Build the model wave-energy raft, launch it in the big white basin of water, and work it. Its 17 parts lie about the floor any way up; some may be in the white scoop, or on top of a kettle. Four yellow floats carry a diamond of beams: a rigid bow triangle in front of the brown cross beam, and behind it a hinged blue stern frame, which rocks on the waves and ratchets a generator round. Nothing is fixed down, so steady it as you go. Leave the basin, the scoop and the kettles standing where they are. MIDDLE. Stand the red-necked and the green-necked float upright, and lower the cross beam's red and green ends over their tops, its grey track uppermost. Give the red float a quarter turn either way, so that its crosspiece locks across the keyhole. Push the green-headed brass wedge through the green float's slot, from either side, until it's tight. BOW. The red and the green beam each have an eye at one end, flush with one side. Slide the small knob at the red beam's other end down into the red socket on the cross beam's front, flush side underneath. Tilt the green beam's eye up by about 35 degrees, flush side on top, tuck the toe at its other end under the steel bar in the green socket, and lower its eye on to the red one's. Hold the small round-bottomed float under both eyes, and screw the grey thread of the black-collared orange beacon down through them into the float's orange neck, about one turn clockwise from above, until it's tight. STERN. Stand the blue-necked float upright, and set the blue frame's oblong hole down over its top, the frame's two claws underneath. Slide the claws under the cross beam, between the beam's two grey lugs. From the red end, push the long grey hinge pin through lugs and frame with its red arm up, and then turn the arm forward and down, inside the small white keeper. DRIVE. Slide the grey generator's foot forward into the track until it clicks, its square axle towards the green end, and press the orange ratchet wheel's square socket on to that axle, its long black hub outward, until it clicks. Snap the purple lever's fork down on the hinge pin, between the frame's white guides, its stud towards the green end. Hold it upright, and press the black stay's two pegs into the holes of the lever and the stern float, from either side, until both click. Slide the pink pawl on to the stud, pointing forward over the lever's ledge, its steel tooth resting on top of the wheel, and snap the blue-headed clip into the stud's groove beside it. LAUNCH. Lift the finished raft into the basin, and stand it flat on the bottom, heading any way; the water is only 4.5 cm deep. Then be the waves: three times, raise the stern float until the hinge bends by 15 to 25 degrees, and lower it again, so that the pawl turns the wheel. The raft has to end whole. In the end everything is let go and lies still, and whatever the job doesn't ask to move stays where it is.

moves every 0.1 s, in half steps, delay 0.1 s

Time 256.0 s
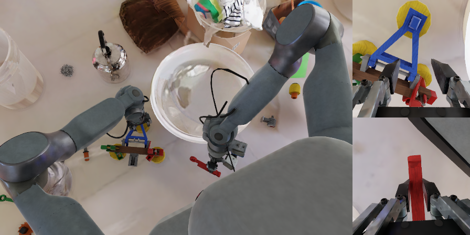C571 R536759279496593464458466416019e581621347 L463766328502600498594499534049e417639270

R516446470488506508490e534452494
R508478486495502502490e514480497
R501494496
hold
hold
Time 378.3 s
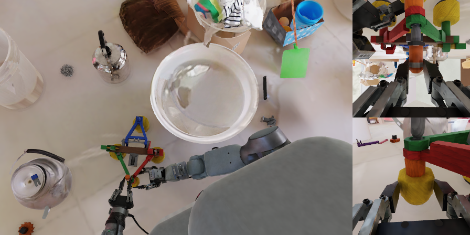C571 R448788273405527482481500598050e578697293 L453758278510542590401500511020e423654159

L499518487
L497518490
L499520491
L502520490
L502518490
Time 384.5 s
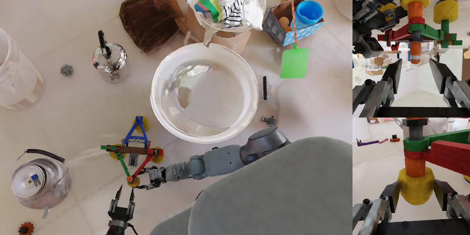C571 R449788273405527482481500598050e578697293 L453759269512532594401499513055e435656150

L498498489
L498496489
L497496490e516496487
L498496495e521500485
hold
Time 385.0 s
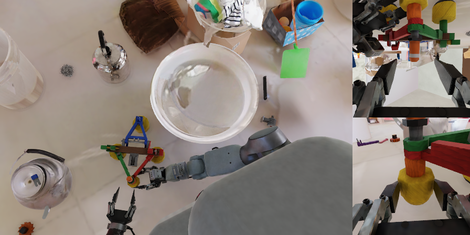C571 R449788273405527482481500598050e578697293 L452758267512532594401499513058e436655149

hold
hold
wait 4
L500496506501498498500e499500502
L495482524504496495500e493502506
L490464548508492490500e486506514
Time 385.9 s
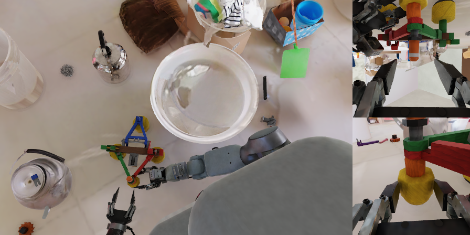C571 R449788273405527482481500598050e578697293 L452757268511531594401500511058e437656149

L485444571512488485500e477506521
L485426589515484478500e470508527
L486412597517482474500e464508531
L487404600518482471500e461506534
L491398600516484465500e459504538
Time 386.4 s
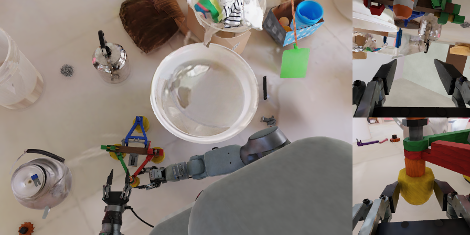C571 R449788273405527482481500598050e578697293 L446739289501519598402520497058e430657155

L497398595513484462500e456500541
L503398587512486459500e454496542
L513404576509488456500e455492543
L519414566503490454500e455488543
L529422557499492452500e458484542
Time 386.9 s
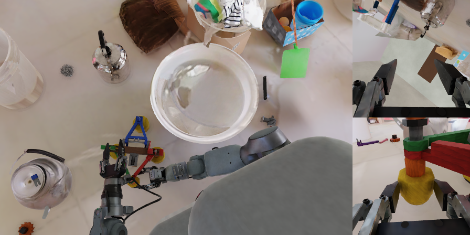C571 R449788273405527482481500598050e578697293 L446716309492514599418556485058e419655165

L536432544496494455500e459482538
L543442532493498458500e463478535
L548450519492500460500e467476530
L549458511489500463500e470476527
L548466504489502468500e476476523
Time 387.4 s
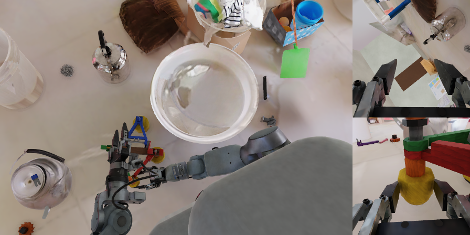C571 R449788273405527482481500598050e578697293 L455704316495525597446581476058e411651173

L546470499489504472500e480478518
L539480494489502479500e484482513
L530486495492502486500e489488511
L519490497497502492500e493492508
L505498498e497494503
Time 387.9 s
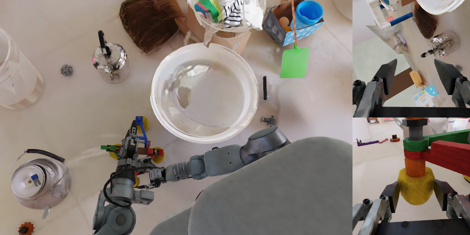C571 R449788273405527482481500598050e578697293 L463700315502532595459587471058e407647176

hold
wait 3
Le499500502
L500506500497500497500e499500504
L504510500495500491500e498500506
L511514500493500491500e497502507
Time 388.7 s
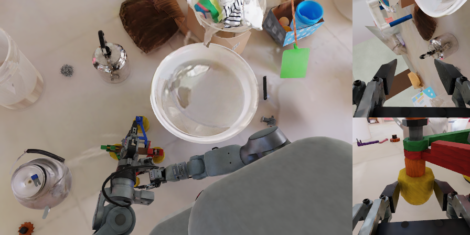C571 R449788273405527482481500598050e578697293 L464701315503534594463588469058e407646177

L513520499492500488500e496502511
L518526498491502486500e495502513
L520528497489502483500e494502515
L521530495486500480500e493500517
L526532495485500477500e492500520
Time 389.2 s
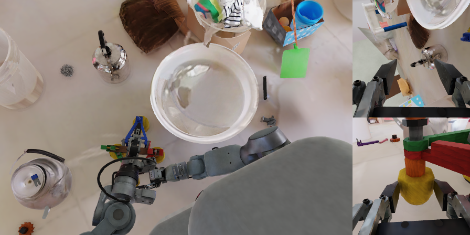C571 R449788273405527482481500598050e578697293 L469708314509543590476589460058e405646180

L527532496483500476500e489500522
L528534494482500474500e489498522
L531530493483500472500e489496523
L530530490483498472500e489496523
L530528488481498471500e488494525
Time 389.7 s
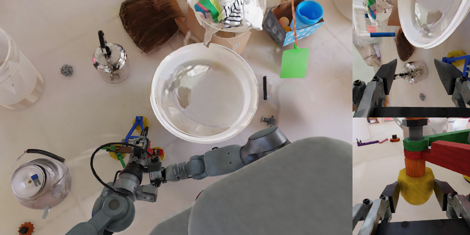C571 R449788273405527482481500598050e578697293 L477716311520553582499584446058e403646186

L530528488479498470500e487492527
L528524489479496470500e487490527
L524520488479494470500e487490527
L523518490477492470500e487488527
L519516490477490470500e487486527
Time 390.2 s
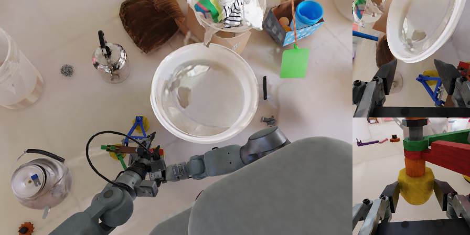C571 R449788273405527482481500598050e578697293 L484723307533561572525568431058e400643192

L516512493479488470500e487484527
L513510494479486470500e488482525
L509508495479484470500e488480525
L503506497479484472500e489478523
L496506499478482474500e489478522
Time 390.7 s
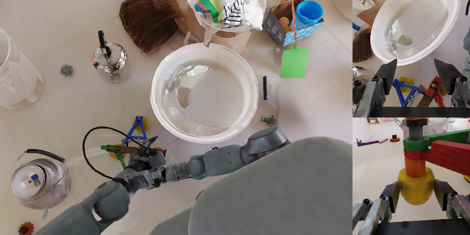C571 R449788273405527482481500598050e578697293 L488726305541565564551542425058e397639198

L490504503480480475500e490478520
L488504504481478477500e491476518
L483504506480478479500e493476519
L481502505482478480500e493476517
L477502510484476481500e494476515
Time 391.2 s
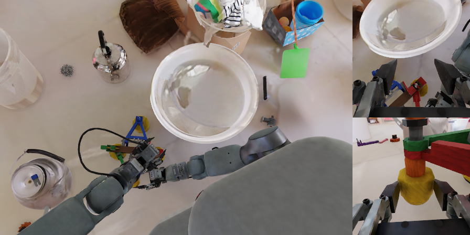C571 R449788273405527482481500598050e578697293 L485727305543567560571516431058e395633202

L474504507483476483500e495476513
L471502508484478485500e496476511
L471502508486478486500e496478509
L470502510487478489500e497480507
L471504508489480489500e497482507
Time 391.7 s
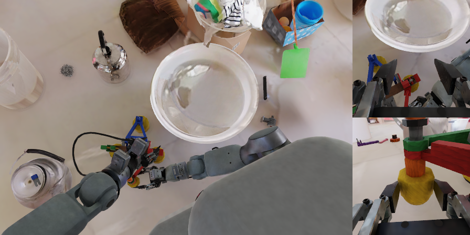C571 R449788273405527482481500598050e578697293 L478728306540570559586493449058e393627205

L474502507491482490500e498484506
L474504505492484493500e499486504
L478502506493486495500e499488504
L481502503495488496500e499490504
L488500504497492497500e499492502
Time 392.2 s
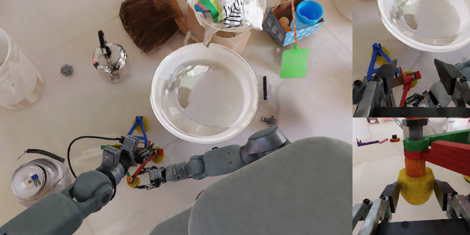C571 R449788273405527482481500598050e578697293 L472729307537571560591484463058e393624206

L493502502e499496502
L495500502e500498500
hold
hold
hold
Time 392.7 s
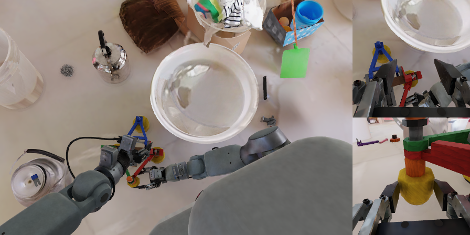C571 R449788273405527482481500598050e578697293 L471729307536572560592483464058e393623206

hold
L502500501498498499500e499500504
L504502501495496496500e498500510
L508506501494492493500e499498519
L510512502491488490500e498498527
L511516500485484490500e499498536
L507520498483482489500e498496542
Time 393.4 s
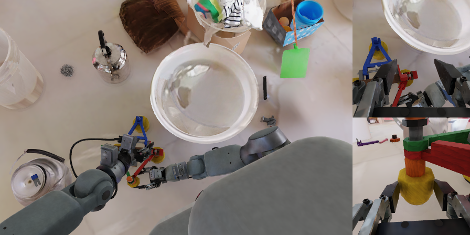C571 R449788273405527482481500598050e578697293 L473731307536573558593475473058e393623210

L506524496481478488500e499492547
L498534489476474491500e501490552
L496538483472474494500e503488557
L488540476469472497500e505484560
L480542469468470498500e507480559
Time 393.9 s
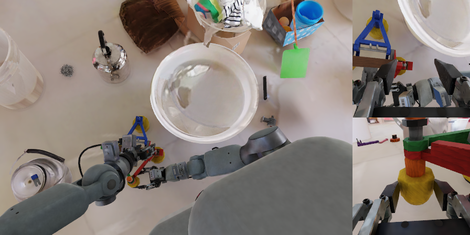C571 R449788273405527482481500598050e578697293 L473739303530583547593463505058e393620224

L475544460467470502500e509476559
L468544451466470506500e512476558
L463538447465472508500e513472554
L457534440466472510500e515472551
L454528441467472513500e515472549
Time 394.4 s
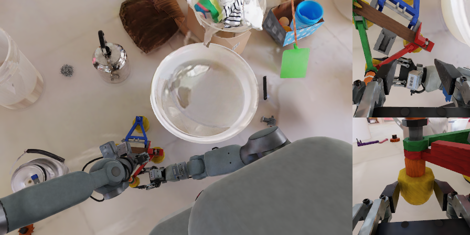C571 R449788273405527482481500598050e578697293 L466749291518594528588472538058e395615237

L455520439469476514500e515472544
L457512445473478513500e515472538
L460508448478480513500e514476531
L467504457481484510500e511480526
L474502468486488508500e510486519
